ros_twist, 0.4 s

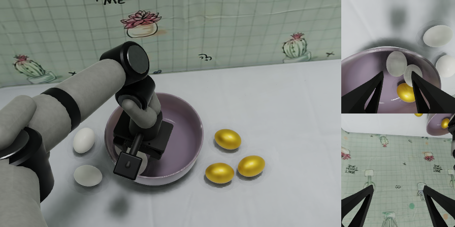R 279 -248 400, 80 3 -60, -1 100 3, 89. L 429 68 67, -3 19 -98, 48 87 15, 50. Camera 23 81 848, 53 -10 -84, -19 -98 0

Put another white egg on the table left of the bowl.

right_twist: {linear: {x: 0.000, y: 0.000, z: 0.000}, angular: {x: 0.00, y: 0.00, z: 0.00}}
right_gripper: {position: 0.089}
left_twist: {linear: {x: -0.002, y: 0.020, z: -0.062}, angular: {x: -0.01, y: 0.00, z: 0.00}}
left_gripper: {position: 0.051}
